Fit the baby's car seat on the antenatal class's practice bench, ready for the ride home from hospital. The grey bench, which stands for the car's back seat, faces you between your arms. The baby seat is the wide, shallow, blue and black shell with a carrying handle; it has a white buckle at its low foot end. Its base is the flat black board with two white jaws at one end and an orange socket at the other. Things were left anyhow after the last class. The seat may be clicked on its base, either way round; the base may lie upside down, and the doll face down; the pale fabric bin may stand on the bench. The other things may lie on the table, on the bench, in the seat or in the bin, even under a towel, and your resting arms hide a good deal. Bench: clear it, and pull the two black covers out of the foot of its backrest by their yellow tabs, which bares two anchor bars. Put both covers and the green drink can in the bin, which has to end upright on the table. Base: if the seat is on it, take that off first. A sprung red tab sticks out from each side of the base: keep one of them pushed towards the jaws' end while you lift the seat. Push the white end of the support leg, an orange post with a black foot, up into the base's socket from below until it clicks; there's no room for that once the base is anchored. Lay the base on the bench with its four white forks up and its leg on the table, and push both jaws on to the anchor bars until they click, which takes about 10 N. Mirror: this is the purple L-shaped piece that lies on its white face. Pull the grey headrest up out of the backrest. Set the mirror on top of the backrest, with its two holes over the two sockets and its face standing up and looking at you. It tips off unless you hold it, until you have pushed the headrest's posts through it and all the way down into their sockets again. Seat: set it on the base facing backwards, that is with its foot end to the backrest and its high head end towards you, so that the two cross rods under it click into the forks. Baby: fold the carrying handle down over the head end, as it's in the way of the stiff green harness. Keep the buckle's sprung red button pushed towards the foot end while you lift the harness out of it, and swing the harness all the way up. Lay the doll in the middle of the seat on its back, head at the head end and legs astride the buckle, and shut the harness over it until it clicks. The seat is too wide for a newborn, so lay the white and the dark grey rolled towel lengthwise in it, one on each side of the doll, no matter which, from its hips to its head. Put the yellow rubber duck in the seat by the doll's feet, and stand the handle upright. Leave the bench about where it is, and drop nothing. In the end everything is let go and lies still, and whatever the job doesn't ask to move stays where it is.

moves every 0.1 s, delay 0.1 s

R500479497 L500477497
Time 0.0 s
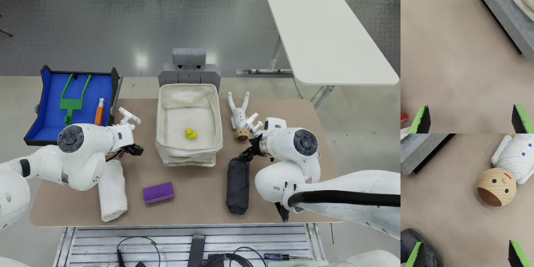C557 R550704369480586547576484563087e600593247 L436702371517585549586512450087e393592244

R500458494 L500455494
R501443491 L498440490
R502447490499501500500 L495444490499498500500
R507454495499504501500 L490451495498496500500
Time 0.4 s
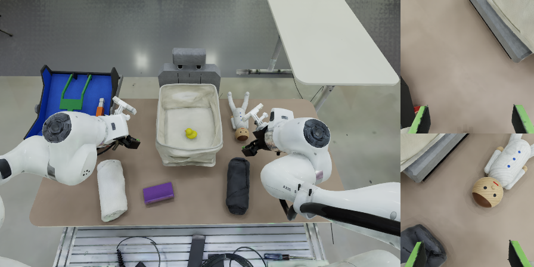C557 R550687367479586548576483563087e604594236 L436684368517585550586511450087e389594232

R512453497498506501500 L486450496498494500500
R520452498497509502500 L478449496497491499500
R522454499497511503500 L474452496497489498500
R526457501497512503500 L472454498496489498500
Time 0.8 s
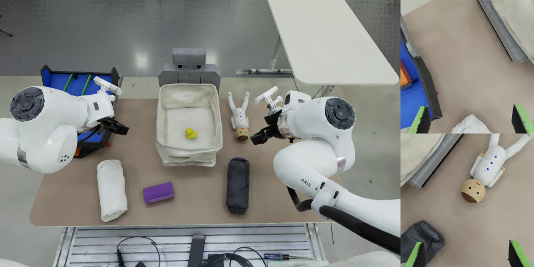C557 R556667366482586547583487555087e607597225 L429663366514586549591508460087e387597222

R527458500497513503500 L472454499496489498500
R528457500497513503500 L472453498496488498500
R528457500497513503500 L471453498496488498500
R528458501497513503500 L472454498497488498500
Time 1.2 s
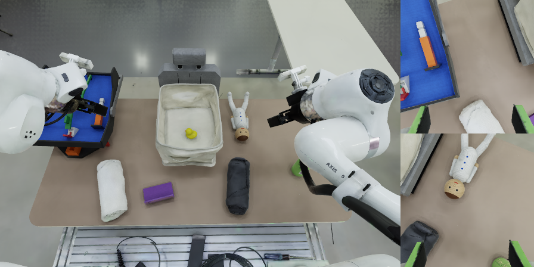C557 R567650367486587547592494539087e605599221 L417643366509588547597503476087e389598218

R528457501497513502500 L472454499496488498500
R520467501497510502500 L484474500497493499500
R512480501498506501500 L496493500
R507490502499504501500 L502505501
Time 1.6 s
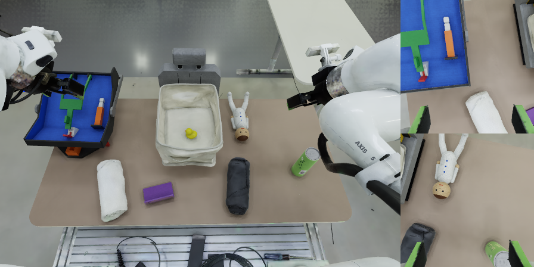C557 R577634367491589545597498524087e603599221 L409629364505590544599500488087e390597219

R507491500499504500500
R507490500499503500500 L499498499
R505492501499502500500
R505494501499502501500
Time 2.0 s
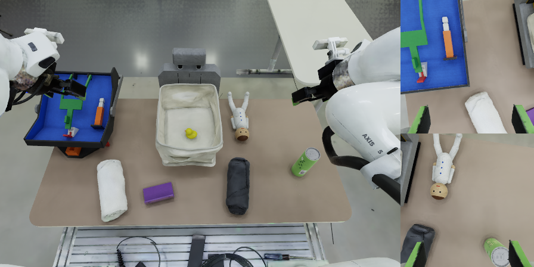C557 R579631368492589545598499519087e603598222 L409629365506589544599500488087e390597220

R505494500499502501500
R504492500500502500500
R503494500500502500500
R502497500
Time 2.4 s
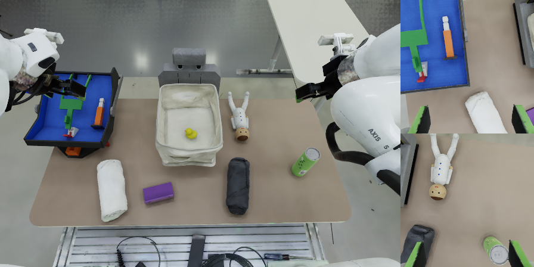C557 R581628368492589545599500517087e603598222 L409629365505589544599500488087e390597219

R502499501
hold
hold
hold
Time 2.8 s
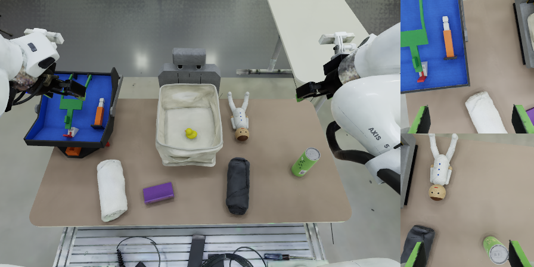C557 R581628368493589545599500516087e602598223 L409629365505589544599500488087e390597220

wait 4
R488506503497501500500 L499510509497499502495
R475511506494502500500 L498521518494498503495
R467514510493502500495 L498528525491497504490
R469512510494502500495 L499525524492497504495
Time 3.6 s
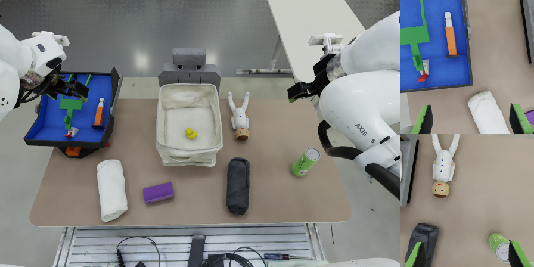C557 R575631369494592540599500514087e601596227 L408636369502592539599502490082e391595225

R472512507494502500493 L498521520492497504490
R470512507494502500500 L498522520492497503495
R470512508493502500495 L497524522491497503490
R471512508493502500500 L497524522491497504495
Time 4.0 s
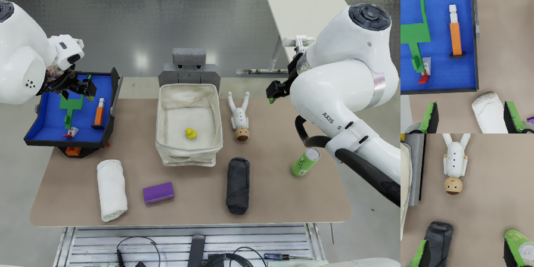C557 R562637372495595531599501511079e598594237 L406646377496596528600505494072e394592240

R470511508494502499495 L498523521492497504491
R471512508494502499500 L498522522492497504495
R471512508494502500484 L498524522492497503491
R471512509494501500487 L498524522491496503495
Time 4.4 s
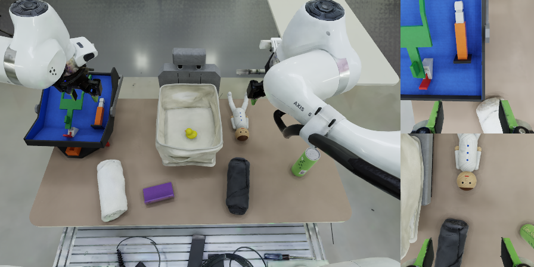C557 R550643375497597522600501508073e595593249 L405657386491598516599510497062e396592256

R470512508494501499489 L498523521492497504491
R469512507493502499500 L498523521492497504495
R471511509493502500500 L499523522492497504481
R472511509494502500500 L498524522491497503485
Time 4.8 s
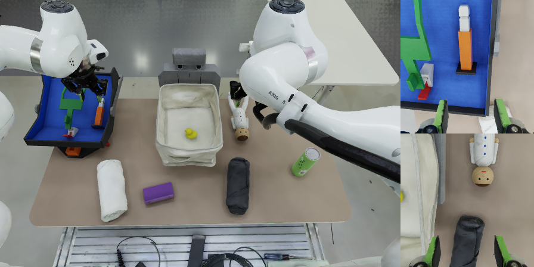C557 R537648378498599513600501506060e592594262 L403667394485599504599515501051e397596273

R473510508495502499500 L498521521492497503487
R476508505495502499500 L499517517493498503500
R482506505496501500500 L499512513495498502500
R491503504 L501506507497499501500
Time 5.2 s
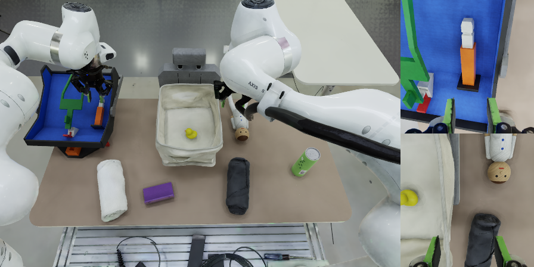C557 R527653381499600505600501503060e589597273 L402676401481598493598519503037e399602287

R491503502499500500500 L500506506498499501500
R490502500498501499500 L499506505497499501500
R489504502 L500508507497499501500
R492503504498500500500 L500507507497499501500
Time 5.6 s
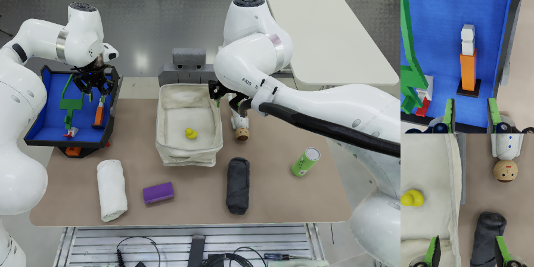C557 R523655381499600502600501502060e587598278 L402679404480597490598520504037e399605293

R494502502 L500504505
R493501500499501500500 L500504504498500501500
R491503500498501500500 L500506505498500501500
R492502501 L500506505497499501500
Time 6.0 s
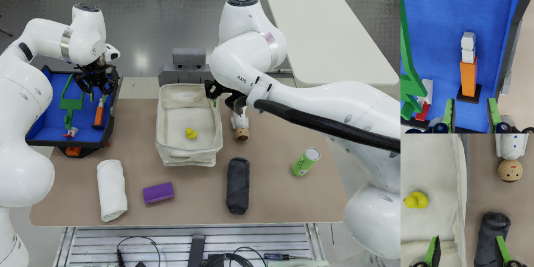C557 R521656382499600500600501502060e586600281 L401681406479597487598521504037e400608297

R497501502 L500502503
hold
hold
hold
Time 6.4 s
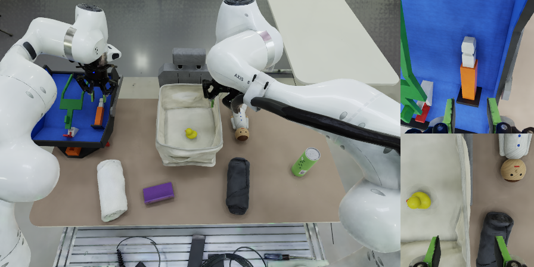C557 R519657383499600499600501501060e585601283 L401682407479597485597522504037e400610299

hold
hold
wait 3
R499511500 L496512499505502496500
R499523500 L491523498509504492500
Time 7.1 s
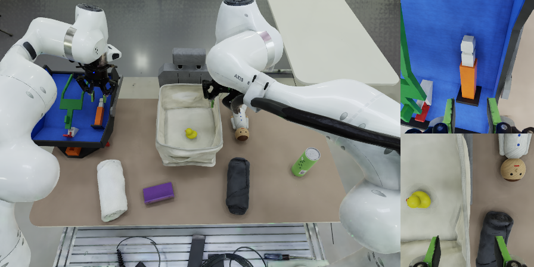C557 R519657382500600499600500502060e585601283 L401682407479597486598521504037e400609298

R499531501 L487531494510504492500
R499529501 L489529493508504494500
R500524500 L498527498505503497500
R500523499 L498527499
